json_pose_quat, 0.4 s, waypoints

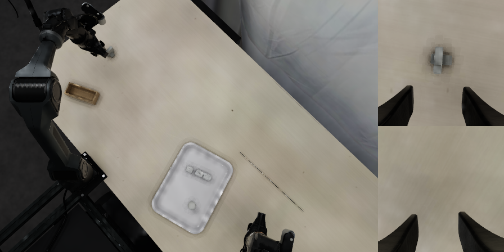R 269 -228 96, 6 -9 -99, -86 -51 0, 39. L 326 603 105, 25 6 -97, 15 -99 -3, 47. Camera 221 10 1023, 15 17 -97, 73 -68 0
{"right": {"position": [0.269, -0.228, 0.096], "rotation": [0.025, 0.867, -0.495, 0.047], "gripper": 0.039}, "left": {"position": [0.326, 0.603, 0.105], "rotation": [0.023, -0.989, -0.071, -0.130], "gripper": 0.047}}

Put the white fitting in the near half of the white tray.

{"right": {"position": [0.270, -0.228, 0.096]}, "left": {"position": [0.333, 0.619, 0.108], "rotation": [0.015, -0.987, -0.073, -0.139]}}
